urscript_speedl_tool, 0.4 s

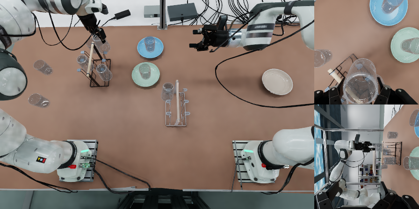R 153 588 543, -100 0 1, 0 100 0, 88. L -350 672 632, 3 100 -3, 80 -4 -60, 68. Camera 936, -2 95 32, 100 2 0

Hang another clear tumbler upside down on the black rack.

speedl(in_tool([0.000, 0.001, 0.000, 0.00, 0.00, 0.00]), a=5) # right
rq_move(0) # right
speedl(in_tool([0.000, -0.002, 0.000, 0.00, 0.00, 0.01]), a=5) # left
rq_move(173) # left
